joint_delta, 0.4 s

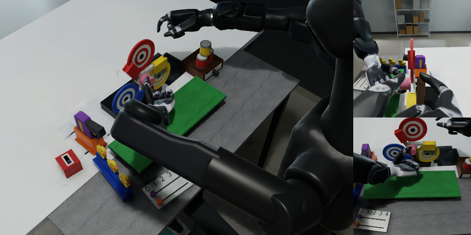R joints -74 -39 65 33 73 5 8, 616 -60 284, -4 98 -18, 100 4 -2, 21, tips 12 99 167, 13 140 185, -2 93 119, -22 96 123, -41 100 123. L joints -96 32 -128 6 144 -1 -12, 582 35 164, 92 -30 25, 13 -38 -91, 36, tips 30 103 166, 32 161 174, 30 105 106, 50 108 102, 68 113 99. Camera -67 579 1036, 43 -45 -78, -72 -70 0

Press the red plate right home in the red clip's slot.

R517451493442508499496507t500501500i500500500 L501501503503499504503520t500495501i500506500
